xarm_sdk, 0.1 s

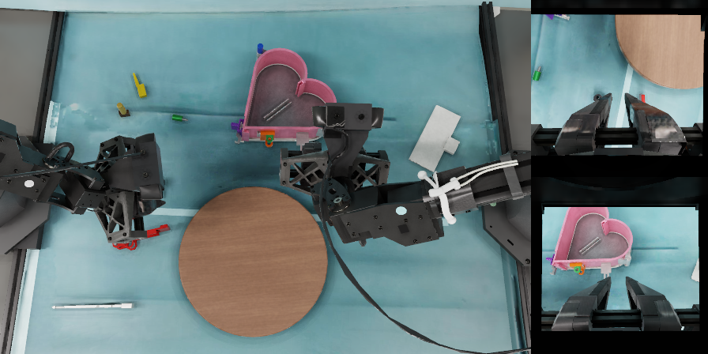R 68 -83 121, 70 0 -71, 1 -100 1, 21. L -8 180 71, 12 -53 -84, -98 -18 -2, 18. Camera -184 37 815, 27 -3 -96, 2 -100 4
right.set_servo_cartesian([67.9, -82.7, 120.7, 179.1, -44.8, 0.9])
right.set_gripper_position(279)
left.set_servo_cartesian([-8.1, 180.2, 71.2, -178.6, -32.7, -80.3])
left.set_gripper_position(238)

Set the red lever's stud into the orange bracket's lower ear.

right.set_servo_cartesian([66.0, -82.0, 122.7, 179.6, -44.7, 0.6])
right.set_gripper_position(264)
left.set_servo_cartesian([-35.3, 200.1, 65.0, -178.7, -25.4, -78.9])
left.set_gripper_position(247)
